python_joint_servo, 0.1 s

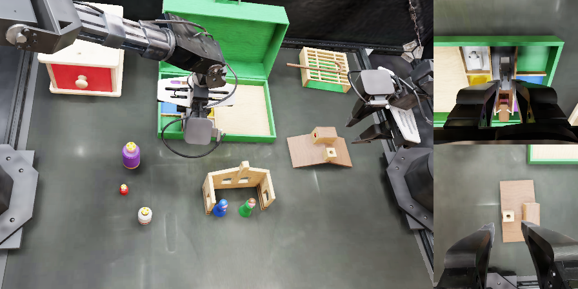R joints -20 -31 46 8 55 -24, 67 -221 151, 0 34 -94, 100 1 0, 32. L joints 19 21 10 13 57 105, 184 77 37, 17 0 -99, 3 100 1, 15. Camera -260 191 700, 46 -21 -86, -10 -98 19
right.servo_j([-0.340, -0.544, 0.809, 0.133, 0.961, -0.420])
right.gripper.move(0.032)
left.servo_j([0.338, 0.369, 0.175, 0.220, 0.999, 1.840])
left.gripper.move(0.015)

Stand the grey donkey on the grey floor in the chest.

left.servo_j([0.339, 0.366, 0.179, 0.218, 0.988, 1.841])
left.gripper.move(0.030)
